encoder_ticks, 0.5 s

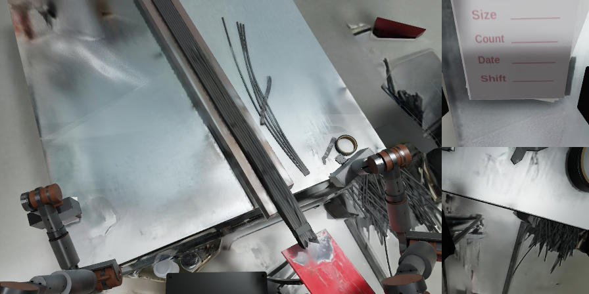R joints -79 52 104 -119 40 116 -20, 458 -459 123, 27 -2 -96, 60 -78 19, 72. L joints -96 -98 65 -122 10 124 -5, 317 537 26, 1 0 -100, 39 -92 0, 72. Camera 72 -30 1315, 37 0 -93, -2 -100 -1
1150,2639,3229,695,2508,3369,1826,72,953,932,2787,658,2159,3458,1987,72

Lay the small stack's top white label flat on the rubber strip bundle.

1150,2639,3229,695,2508,3369,1826,72,953,932,2785,665,2158,3455,1986,72
